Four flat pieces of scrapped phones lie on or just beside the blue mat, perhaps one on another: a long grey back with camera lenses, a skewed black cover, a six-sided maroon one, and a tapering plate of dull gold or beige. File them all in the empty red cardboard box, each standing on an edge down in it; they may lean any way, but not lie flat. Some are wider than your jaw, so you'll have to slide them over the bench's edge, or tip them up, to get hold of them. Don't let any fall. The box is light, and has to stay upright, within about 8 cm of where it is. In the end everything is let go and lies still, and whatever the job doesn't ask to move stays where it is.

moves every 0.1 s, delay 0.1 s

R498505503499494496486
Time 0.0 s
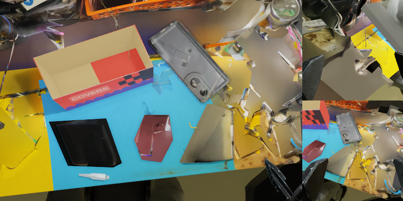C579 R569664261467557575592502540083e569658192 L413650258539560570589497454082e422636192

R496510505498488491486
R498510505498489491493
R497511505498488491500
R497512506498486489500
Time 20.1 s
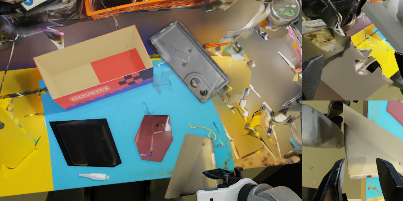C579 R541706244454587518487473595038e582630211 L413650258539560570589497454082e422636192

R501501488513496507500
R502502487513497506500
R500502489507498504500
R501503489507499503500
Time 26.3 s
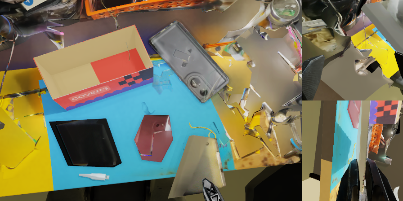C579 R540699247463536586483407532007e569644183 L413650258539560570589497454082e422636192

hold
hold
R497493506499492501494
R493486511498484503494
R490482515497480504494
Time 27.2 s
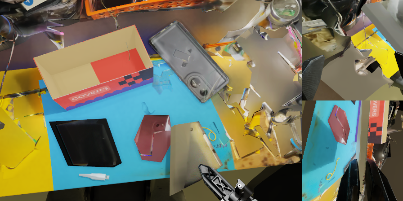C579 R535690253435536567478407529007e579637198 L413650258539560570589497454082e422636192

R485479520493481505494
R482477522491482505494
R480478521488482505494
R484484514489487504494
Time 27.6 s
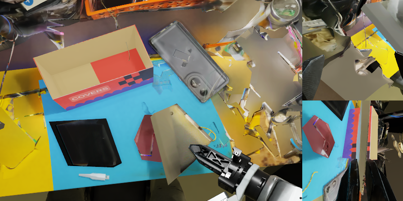C579 R529682261419536546475408529007e582634211 L413650258539560570589497454082e422636192

R489491509490493503494
R492495506491496501494
R491491510494496502494
R491490511495496502494
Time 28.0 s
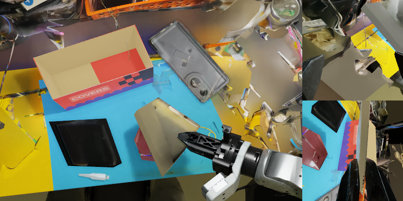C579 R524678264413538532474410536007e582637218 L413650258539560570589497454082e422636192

R491490512495496502494
R494491510496498501494
R493491510496499501494
R491491511496499501494
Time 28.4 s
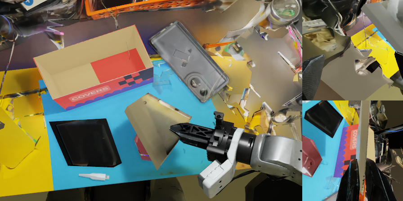C579 R521676266411538525473413540007e582640223 L413650258539560570589497454082e422636192

R488489514496499501494
R489489513495499501494
R489489513495499501494
R489489514495499501494
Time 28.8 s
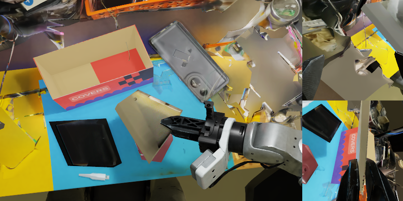C579 R516674269410540519472415545007e581642227 L413650258539560570589497454082e422636192

R488489514496499501494
R491489513497500501494
R490489512496501501494
R489489513496501500494
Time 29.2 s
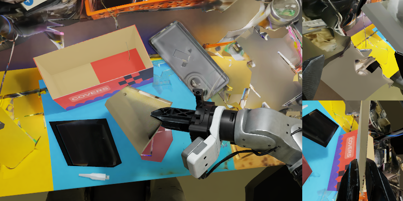C579 R513673271410540515471418550007e579643231 L413650258539560570589497454082e422636192

R486488513496501501494
R486488513496501501494
R486487513496501500494
R487487513496501500494
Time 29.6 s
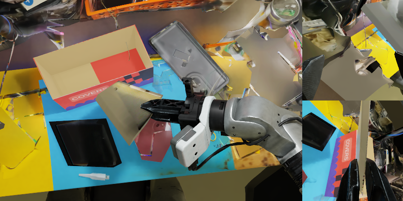C579 R508671275410542512471423556007e577645236 L413650258539560570589497454082e422636192

R487487512496501501494
R488488511497500501494
R489488511497501500494
R491489511498501500494
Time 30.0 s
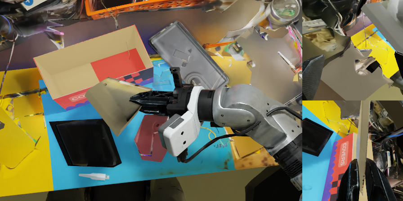C579 R503670277410544509470427561007e575645240 L413650258539560570589497454082e422636192

R491489511498502500494
R490488509499501501494
R492488510499501501494
R492487508
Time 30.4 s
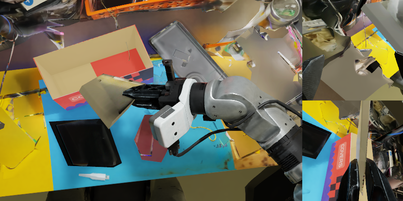C579 R501669279411545508470431566007e573646242 L413650258539560570589497454082e422636192

R493487509500501501494
R494488509
R494488508500501501494
R493488507
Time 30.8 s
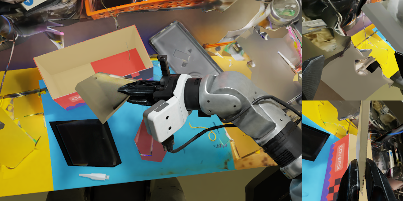C579 R499669280412546507471433568007e572646244 L413650258539560570589497454082e422636192

R493487508501500502494
R494487508501500501494
R494487508501501501494
R494487508501501501494
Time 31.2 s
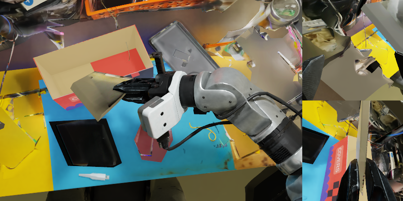C579 R497668281412547506470435570007e571646246 L413650258539560570589497454082e422636192

R493487508501500502494
R493487507501500502494
R494487508501500501494
R495487508501501501494
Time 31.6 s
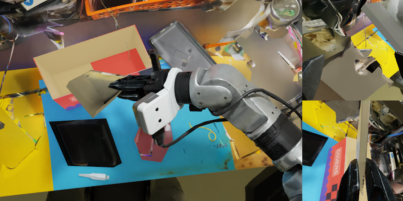C579 R495668282412547505471437572007e570646247 L413650258539560570589497454082e422636192

R496487507
R498488506
R497488505503499502494
R497488505503499502494
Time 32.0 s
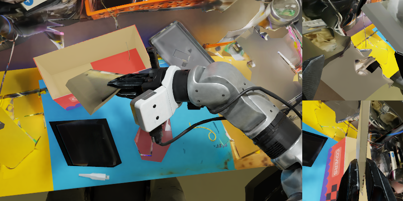C579 R495668283412548505471438573007e569646248 L413650258539560570589497454082e422636192

R498488505503500502494
R499489504503500502494
R499492503
R500495503
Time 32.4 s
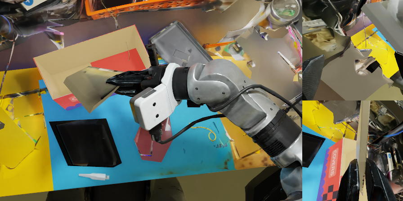C579 R494665283412546506471436572007e569646249 L413650258539560570589497454082e422636192

R500498502
hold
hold
hold
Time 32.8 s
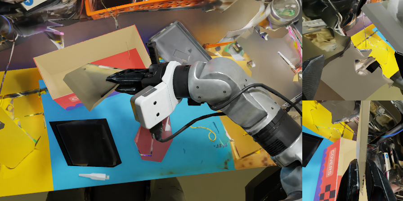C579 R494665284411546506471435571007e569645249 L413650258539560570589497454082e422636192

hold
R498506502496501496494
R496511504493502492494
R495514505491503490494
R497518505490503488494
R497519505489504488494
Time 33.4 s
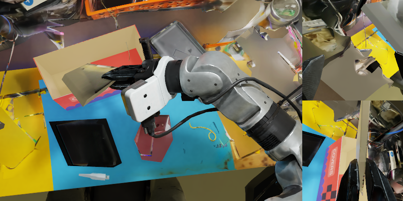C579 R492667285415553504468443575007e566645252 L413650258539560570589497454082e422636192

R498518505490504489494
R498519505490504488494
R497519506490503488494
R497517505490503488494
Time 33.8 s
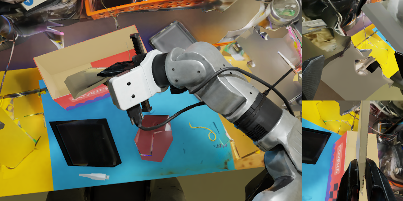C579 R490671287422563500464456582007e562644256 L413650258539560570589497454082e422636192

R499518506490504488494
R500517506491504488494
R499517506491504489494
R501513504494503492494
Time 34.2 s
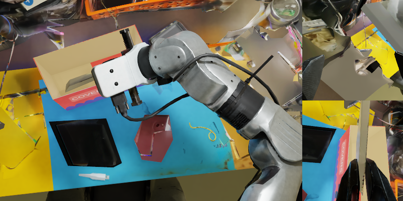C579 R488676289430572495462470588007e556643260 L413650258539560570589497454082e422636192

R501512503495502493494
R501512503496502493494
R500512504496501493494
R502512505496502493494
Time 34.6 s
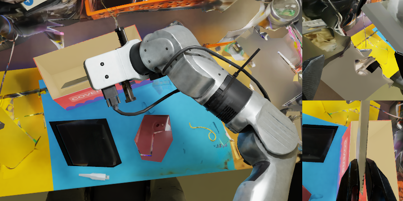C579 R487680290435575491463479590007e552643262 L413650258539560570589497454082e422636192

R502511505497502493494
R501510504497501494494
R502509503498501494494
R503509503499501496494
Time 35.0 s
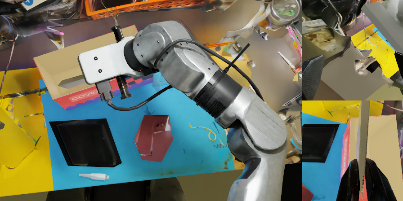C579 R486682291438578487463486592007e548643263 L413650258539560570589497454082e422636192

R503508502500500497494
R502508502
R502509501500499497494
R503510501500500497494
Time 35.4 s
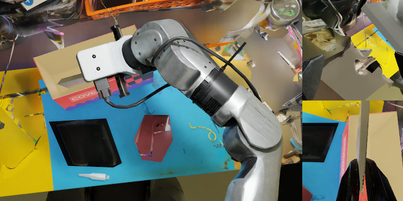C579 R486684292439578487464487592007e547643263 L413650258539560570589497454082e422636192

R503510501500500497494
R503510501
R503510501
R503510500
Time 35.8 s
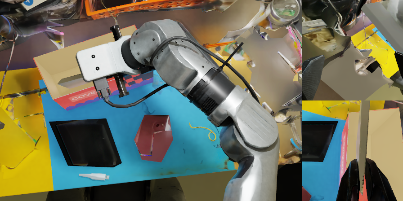C579 R486686292440579487464488592007e546644263 L413650258539560570589497454082e422636192

R503510500
R502509500
R502507500
R503506500
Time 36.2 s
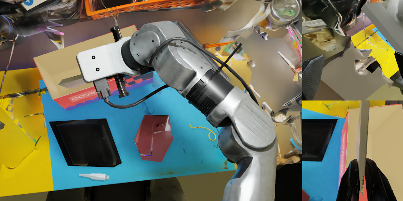C579 R486687292440579487464488592007e546645263 L413650258539560570589497454082e422636192

R503505500
R503505500
R503505500
R502503500
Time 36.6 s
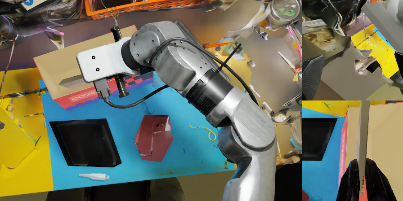C579 R487688292441580487464488592007e545645263 L413650258539560570589497454082e422636192

R501502500
hold
hold
R500501499500500499514
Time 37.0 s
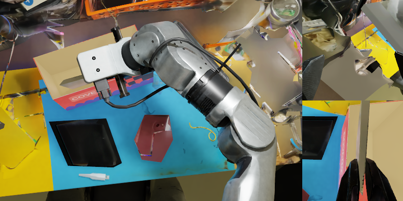C579 R487688292441580487463488592007e545645263 L413650258539560570589497454082e422636192

R500501499500500499511
R500500500500500499507
R500499500
hold
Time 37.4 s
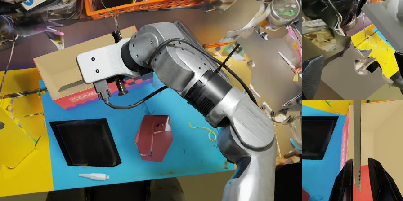C579 R487689292442580487463488592017e545645263 L413650258539560570589497454082e422636192

hold
R501486500
R502473499
R502464497
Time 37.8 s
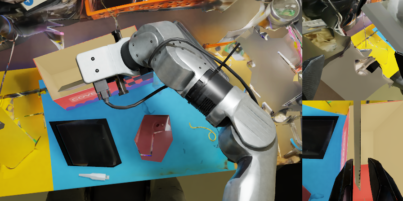C579 R487687292443581487463488592017e546644263 L413650258539560570589497454082e422636192

R500462495
R503477493501493502540
R507493491504485503540
R510502492507480504534
